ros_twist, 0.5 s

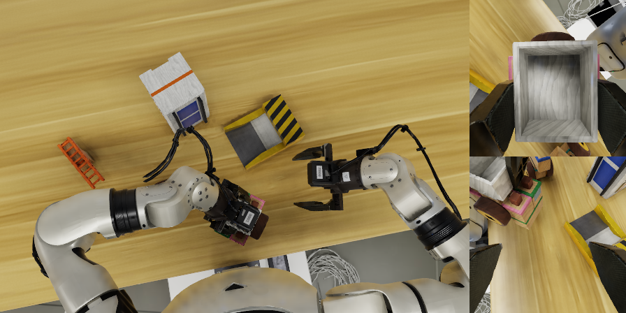R 202 -146 172, 14 71 -69, 98 -18 1, 79. L 160 -28 153, -28 -39 -88, -79 61 -2, 52. Camera 126 -11 894, 19 -4 -98, -18 -98 0

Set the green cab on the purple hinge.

right_twist: {linear: {x: 0.000, y: 0.000, z: 0.000}, angular: {x: 0.00, y: 0.00, z: 0.00}}
right_gripper: {position: 0.080}
left_twist: {linear: {x: 0.025, y: 0.084, z: 0.130}, angular: {x: -0.01, y: 0.01, z: 0.72}}
left_gripper: {position: 0.011}
